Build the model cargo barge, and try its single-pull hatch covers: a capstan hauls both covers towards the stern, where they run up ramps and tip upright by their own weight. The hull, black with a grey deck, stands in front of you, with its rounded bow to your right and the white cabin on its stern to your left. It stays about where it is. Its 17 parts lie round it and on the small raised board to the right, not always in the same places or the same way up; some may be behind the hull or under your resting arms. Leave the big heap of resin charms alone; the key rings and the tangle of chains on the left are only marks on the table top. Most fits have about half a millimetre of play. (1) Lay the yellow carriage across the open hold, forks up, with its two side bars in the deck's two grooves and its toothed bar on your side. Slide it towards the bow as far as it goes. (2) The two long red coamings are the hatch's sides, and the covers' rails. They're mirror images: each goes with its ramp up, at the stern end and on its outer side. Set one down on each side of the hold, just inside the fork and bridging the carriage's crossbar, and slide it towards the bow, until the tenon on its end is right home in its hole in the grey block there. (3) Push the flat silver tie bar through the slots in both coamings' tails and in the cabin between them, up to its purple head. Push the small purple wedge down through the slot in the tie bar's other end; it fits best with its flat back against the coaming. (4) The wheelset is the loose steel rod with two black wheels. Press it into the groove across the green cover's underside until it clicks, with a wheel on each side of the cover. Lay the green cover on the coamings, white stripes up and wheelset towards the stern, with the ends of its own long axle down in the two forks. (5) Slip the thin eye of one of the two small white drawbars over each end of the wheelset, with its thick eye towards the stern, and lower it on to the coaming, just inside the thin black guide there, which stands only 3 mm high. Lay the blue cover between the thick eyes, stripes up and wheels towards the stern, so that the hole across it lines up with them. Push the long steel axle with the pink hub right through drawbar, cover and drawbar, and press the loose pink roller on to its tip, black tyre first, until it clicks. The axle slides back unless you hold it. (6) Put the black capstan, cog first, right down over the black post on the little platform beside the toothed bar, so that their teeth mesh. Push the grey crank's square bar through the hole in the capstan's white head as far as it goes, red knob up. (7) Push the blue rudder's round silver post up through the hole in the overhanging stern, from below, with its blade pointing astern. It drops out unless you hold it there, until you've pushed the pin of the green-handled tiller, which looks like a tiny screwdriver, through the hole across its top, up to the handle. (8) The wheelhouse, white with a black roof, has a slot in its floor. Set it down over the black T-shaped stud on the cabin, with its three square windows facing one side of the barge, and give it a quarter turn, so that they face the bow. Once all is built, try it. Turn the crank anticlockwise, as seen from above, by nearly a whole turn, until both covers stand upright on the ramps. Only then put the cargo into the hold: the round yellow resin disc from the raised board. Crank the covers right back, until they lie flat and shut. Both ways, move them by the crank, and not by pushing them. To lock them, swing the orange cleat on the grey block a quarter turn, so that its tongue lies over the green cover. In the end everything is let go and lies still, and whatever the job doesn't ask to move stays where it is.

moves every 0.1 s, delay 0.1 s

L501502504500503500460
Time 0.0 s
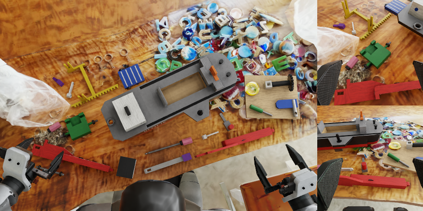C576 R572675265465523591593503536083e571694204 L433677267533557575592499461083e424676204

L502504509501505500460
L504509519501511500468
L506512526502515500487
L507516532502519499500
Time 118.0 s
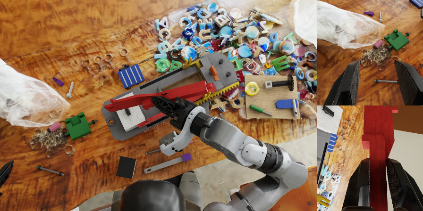C576 R500654291423540550462409515017e573657251 L415662258516568571597502476039e430651196

R505501505502503499490
R505500505502503499490
R506501506502503499490
R506501506501503499490
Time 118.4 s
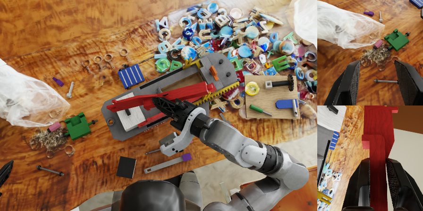C576 R500655292424541551460409514017e574657251 L415662258516568571597502476039e430651196

R506501505502503499490
R506501505502503499490
R506501505502503499490
R504499505
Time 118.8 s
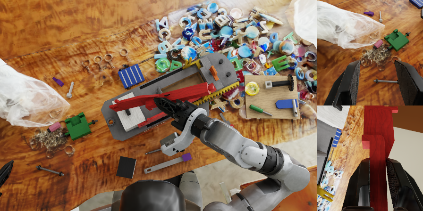C576 R501657292426542552458410513017e574657250 L415662258516568571597502476039e430651196

R504497505
R504497505
R504496505
R503496505
R504496505
R504496505
R504496505500503501490
R504496505500503501490
R504496505
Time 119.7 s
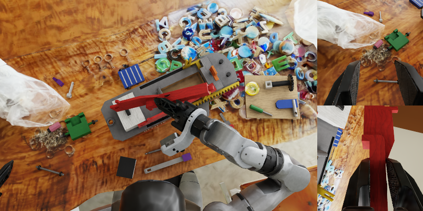C576 R501657292426543552457411513017e575657250 L415662258516568571597502476039e430651196

R503496504
R503496504
R503497504
R502497503
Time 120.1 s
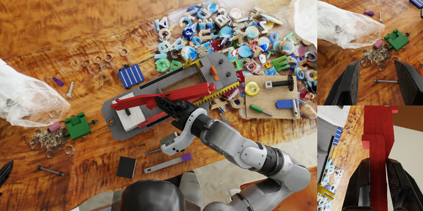C576 R501657292427543553457411513017e574657250 L415662258516568571597502476039e430651196

R502497503
R502497503
R502497503
R502497503
R502498503
R502499502
R502499502
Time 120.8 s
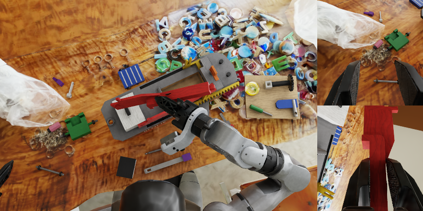C576 R502657293427543553458410513017e574657250 L415662258516568571597502476039e430651196

R502499502
R501499502
R501499502
R502499502
R502498502
R502498502
R502498502
R502498502 L500498502502501498485
R501498502 L499496504504501496485
R501499501 L500491509508502491492
L501488512511503488500
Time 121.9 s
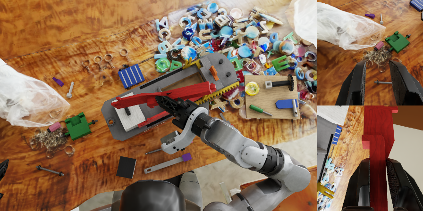C576 R502657293427542554458410514017e574657250 L414660259518564574597499477025e429652197

L503486515514505485500
L503486515515505484500
L506487516515506484500e494507508
L507487516514507484500e495506508
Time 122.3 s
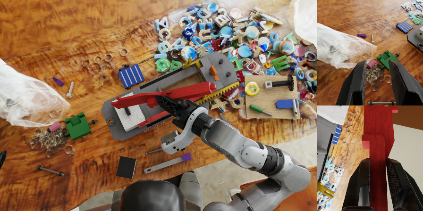C576 R502656293427542554458410513017e575657250 L415656264534545582594486469025e426656200

L509486517515508484500
L510484517516509485500
L511485516515510485500
L512485515514510486500
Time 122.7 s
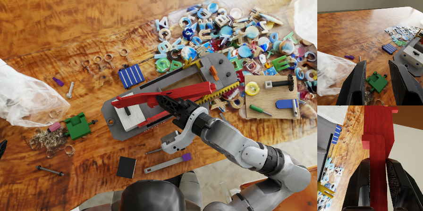C576 R502656293427542554458410513017e575657250 L418651270547522585587477457025e424659204

L514486514515511486500
L515486513515512487500
L516488512515514488500
L517490512514514488500
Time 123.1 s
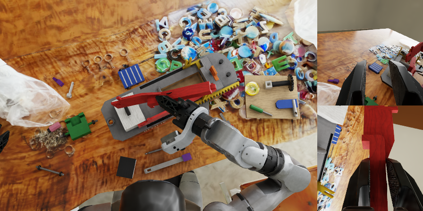C576 R502656293427542554458410513017e575657250 L422647274560499580577473442025e422664208

L519493511514515489500
L522495512514516489500
L526497513513518491500
L529499513512519492500
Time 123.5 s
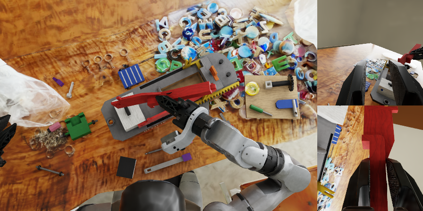C576 R502656293427542554458410513017e575657250 L427645278570477567563475426025e421668213

L535502514511521494500
L539502514510522495500e499512530
L542504515507521497500e500511531
L544508515503520500500
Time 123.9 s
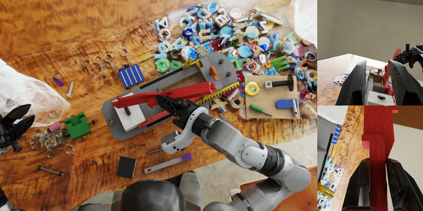C576 R502656293427542554458410513017e575657250 L439644283581462544541484410025e420671222

L535511512499515503500
L536506509500515504500
L539503509501515506500e504503527
L539500507502515506500e505506528
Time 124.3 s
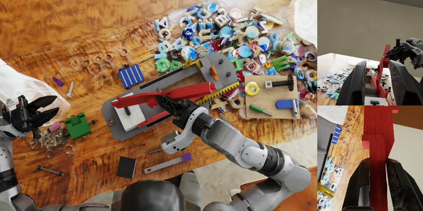C576 R502656293427542554458410513017e575657250 L451646288589464528525486404025e421672231

L539508508498513509500
L541511508496512513500
L538508505498511512500
L538510504497509513500
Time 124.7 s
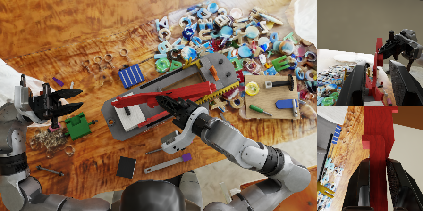C576 R502656293427542554458410513017e575657250 L464648291595474515512487401025e423672240

L537511503497508514500
L535508502499507514500
L530508501499505512500
L524507500499504510500
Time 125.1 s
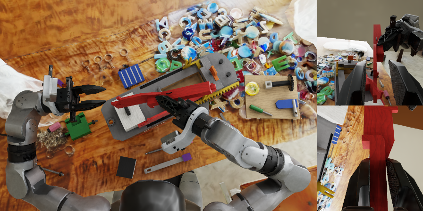C576 R502656293427542554458410513017e575657250 L475652293599488508506485401025e426671246

L520504498501503507500
L517502498501503506500
L514500497502502505500
L510497497502502504500
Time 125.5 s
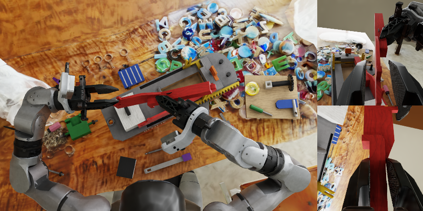C576 R502656293427542554458410513017e575657250 L481654293600496506505483401025e427671249

L509496497502502502500
L509495497503502502500
L509495497503501502500
L509495497503501502500
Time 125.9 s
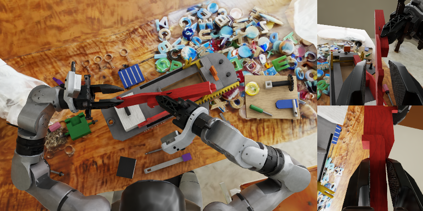C576 R502656293427542554458410513017e575657250 L483655294600498505505483402025e428671250

L508495496503501501500
L507494496503502500500
L505493496503502500500
L504493497503501500500
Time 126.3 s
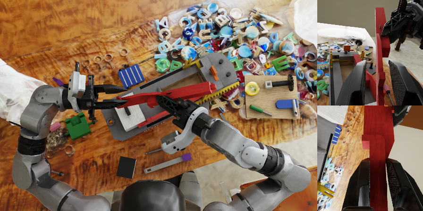C576 R502656293427542554458410513017e575657250 L485656294600499504504483402025e428671250

L503493497503501500500
L502493496503501500500
L502493496503501500500
L502492496503501500500
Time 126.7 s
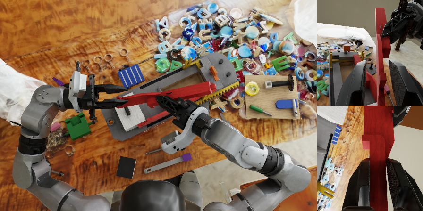C576 R502656293427542554458410513017e575657250 L485656294600499505505483402025e428671251

L502492496503501500500
L502492496503501500500
L502492496503501500500
L502492496503501500500
L502492496503502500500
L502492496503502500500
L501494496
L500496498
L500496498
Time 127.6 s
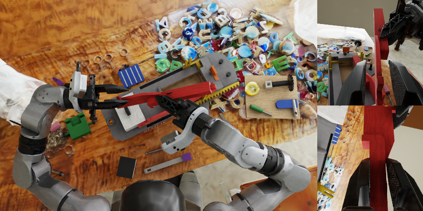C576 R502656293427542554458410513017e575657250 L485655293600499504504484401025e428671251

L501496498
L501496498
L500496498
L500496498
L501496498
L501496498
L500496498
L500496498
L500498499
L500500500500500500500
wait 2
L501497500
L501497499
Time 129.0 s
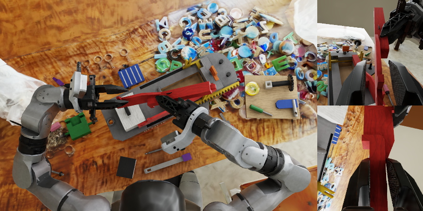C576 R502656293427542554458410513017e575657250 L485655293600499504504483401025e428671251

L501497499
L500497499
L500497499
L500497499
L501497499
L501497498
L501497499
L500497499
L500497499
L503497499
L506497499
L512496500
L517496498
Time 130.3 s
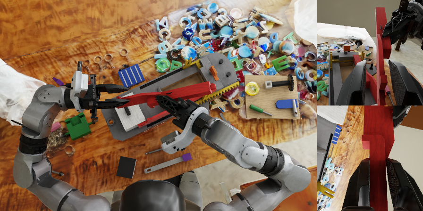C576 R502656293427542554458410513017e575657250 L487656294600499505505483402025e429671251

L513496498
L512497498
L511497498
L513497497
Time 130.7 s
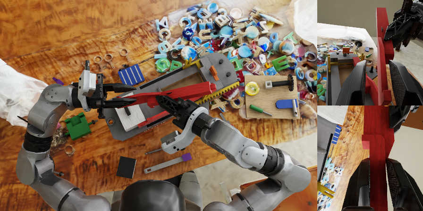C576 R502656293427542554458410513017e575657250 L491656294600499505505483402025e430672253

L510496497
L509496497
L508496498
L508496497
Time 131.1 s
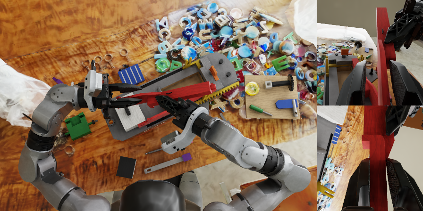C576 R502656293427542554458410513017e575657250 L494656294600499505505483402025e431672254

L507496497
L507497497
L506496497
L505497497501501500476
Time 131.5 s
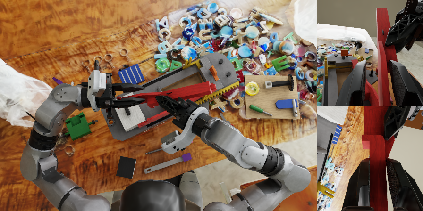C576 R502657293427542554458410514017e575657250 L495655295600499505505483402025e431672255

L503497497501501500476
L503497497501501500489
L502497498502500500494
L502497498502500500494
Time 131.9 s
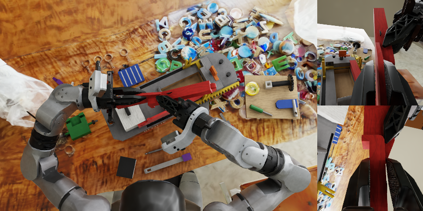C576 R502656293427543554458410514017e575657250 L496655294600499504504483402008e431672255

L502497498502500500494
L502497499
L502497499
L502497499
L502497499
L502497498
L502497498
L502498498
L502498498
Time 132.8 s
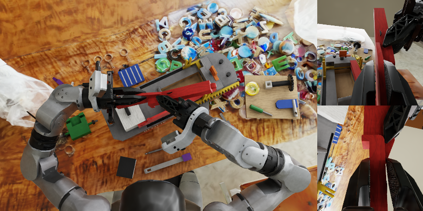C576 R502656293427543554458410514017e575657250 L496655294600499504504483401008e431673255

L502498498
L502498498
L502498498
L502498498
L502498498
R499499500501499501516 L502498498
R499499500501499501516 L502498498
R499499499501499500513 L501498498
R502502500 L500498499
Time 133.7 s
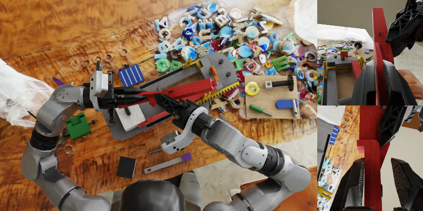C576 R502656293426540554460409512031e575657250 L496655294600499505505484401007e431673255

R502503500 L500498499
R502502500
R502502500
R503502499
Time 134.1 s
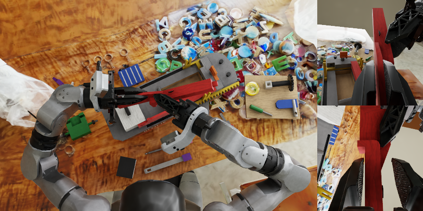C576 R502655293426540554460409512031e575657249 L496655294600499505505485401007e432672255

R505501499
R507500497
R509500495498501498500
R509499494498501498500
R506501495
